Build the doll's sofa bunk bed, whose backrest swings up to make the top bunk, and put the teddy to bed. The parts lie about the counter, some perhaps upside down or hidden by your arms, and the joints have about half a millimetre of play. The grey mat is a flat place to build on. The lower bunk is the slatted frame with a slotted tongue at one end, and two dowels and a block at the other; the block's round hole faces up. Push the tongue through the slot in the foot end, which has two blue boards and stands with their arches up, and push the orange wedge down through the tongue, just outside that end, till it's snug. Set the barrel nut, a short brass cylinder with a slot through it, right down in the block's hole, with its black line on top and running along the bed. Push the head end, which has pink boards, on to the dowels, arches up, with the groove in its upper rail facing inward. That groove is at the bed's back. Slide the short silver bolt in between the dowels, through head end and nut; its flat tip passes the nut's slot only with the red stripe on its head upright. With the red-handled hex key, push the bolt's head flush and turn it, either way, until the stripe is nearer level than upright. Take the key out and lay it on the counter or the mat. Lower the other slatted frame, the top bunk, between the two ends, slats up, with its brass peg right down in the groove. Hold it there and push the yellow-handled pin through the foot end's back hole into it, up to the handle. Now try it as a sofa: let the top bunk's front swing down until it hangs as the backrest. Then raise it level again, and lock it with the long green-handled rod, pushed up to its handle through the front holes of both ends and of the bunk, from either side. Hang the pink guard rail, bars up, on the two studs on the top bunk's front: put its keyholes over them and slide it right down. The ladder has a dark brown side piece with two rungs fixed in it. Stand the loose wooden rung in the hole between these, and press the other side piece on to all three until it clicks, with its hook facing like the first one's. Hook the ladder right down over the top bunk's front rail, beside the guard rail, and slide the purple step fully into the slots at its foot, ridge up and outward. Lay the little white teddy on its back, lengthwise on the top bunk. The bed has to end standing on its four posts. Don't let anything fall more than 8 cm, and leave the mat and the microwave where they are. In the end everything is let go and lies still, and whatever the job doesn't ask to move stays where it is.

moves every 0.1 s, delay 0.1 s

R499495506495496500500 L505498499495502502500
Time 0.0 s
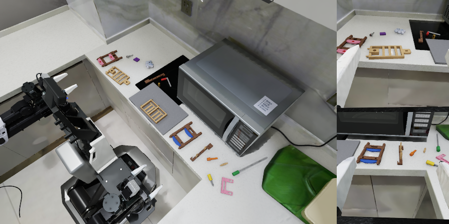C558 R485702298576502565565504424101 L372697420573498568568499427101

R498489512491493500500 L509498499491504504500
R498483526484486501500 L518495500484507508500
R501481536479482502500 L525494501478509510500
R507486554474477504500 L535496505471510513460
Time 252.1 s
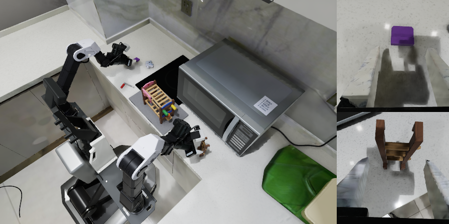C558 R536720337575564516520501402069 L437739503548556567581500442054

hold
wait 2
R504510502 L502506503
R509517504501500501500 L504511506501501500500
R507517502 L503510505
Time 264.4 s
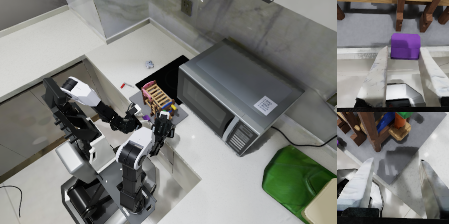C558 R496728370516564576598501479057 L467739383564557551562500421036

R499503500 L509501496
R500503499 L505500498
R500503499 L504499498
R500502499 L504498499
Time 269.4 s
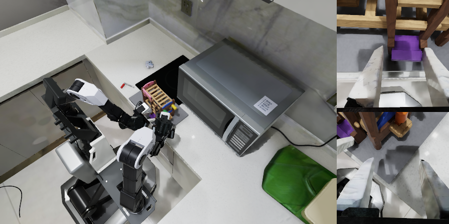C558 R496729369516564575598501479057 L474737387565555553563500422046

L471488508499502504500
L462493529498502506500
L457497544497501508500
L452500556497501509540
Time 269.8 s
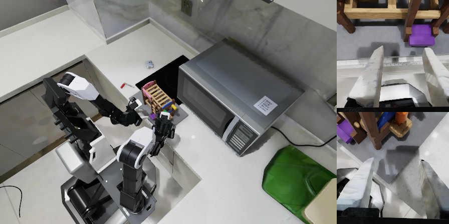C558 R496729369516564575598501479057 L464734391564560548559502420046

L452501557496501509540
L453503559495502508530
L456504560495503508511
L463505565495503506500
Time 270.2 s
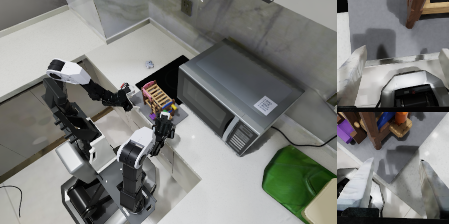C558 R496729369516564575598501479057 L449734412559570541553504415087

L471505568494503505500
L485502572495504501500
L496499573497504498500
L508497574499503495500
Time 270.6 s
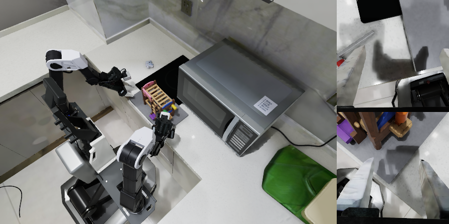C558 R496729369516564575598501479057 L441736436559576529543501410088

L514495574500503494500
L516496573501503494500
L518496572502503494500
L520498571503503494500
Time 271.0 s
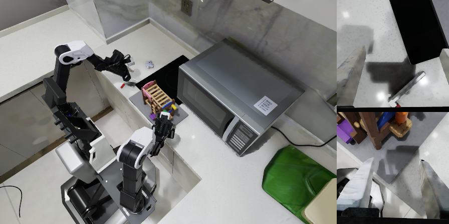C558 R496729369516564575598501479057 L447734462566571524536498407088

L521499570503503494500
L519501563502503495500
L517501556502503495500
L513500541502502496500
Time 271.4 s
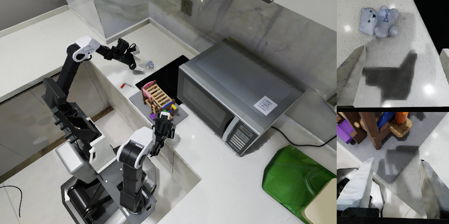C558 R496729369516564575598501479057 L456734488573565521529498404088

L509500529502501497500
L506500516
L504498510
L502499505
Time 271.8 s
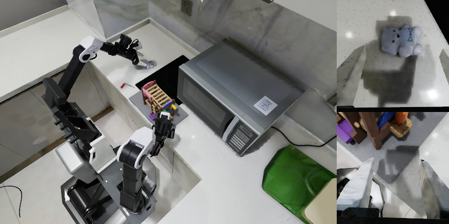C558 R496729369516564575598501479057 L458735496575563521528499404088

L501499503
hold
hold
hold
L505507502
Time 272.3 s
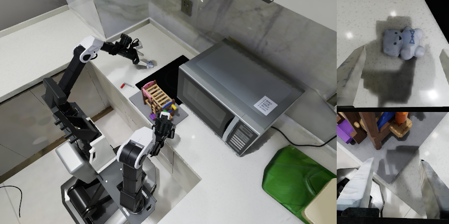C558 R496729369516564575598501479057 L459735496575563521528499404088

L511514502500498501500
L513519502500498502500
L514518501500499502500
L512513501
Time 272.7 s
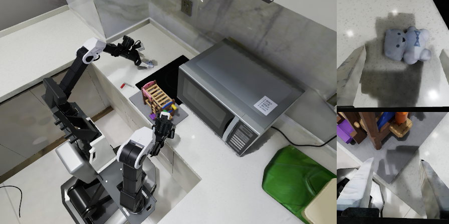C558 R496729369516564575598501479057 L461739498574564523530499405088

L509510502
L508508501500499500500
L508507501
L506504500
